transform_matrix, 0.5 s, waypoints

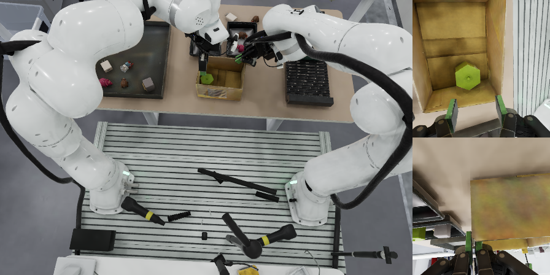R 470 -95 93, 5 64 -77, -100 8 0, 4. L 398 45 128, -21 1 -98, -98 6 21, 55. Camera -203 7 988, 34 1 -94, 5 -100 0
right matrix: -0.061 -0.997 0.054 0.470 -0.764 0.082 0.640 -0.095 -0.642 -0.002 -0.766 0.093; gripper: 0.004
left matrix: -0.062 -0.976 -0.210 0.398 -0.998 0.061 0.012 0.045 0.002 0.211 -0.978 0.128; gripper: 0.055

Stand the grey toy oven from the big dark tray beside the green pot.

right matrix: -0.061 -0.997 0.052 0.470 -0.764 0.081 0.640 -0.095 -0.642 -0.001 -0.767 0.093; gripper: 0.000
left matrix: 0.223 -0.968 -0.114 0.383 -0.972 -0.230 0.055 0.171 -0.080 0.098 -0.992 0.109; gripper: 0.065
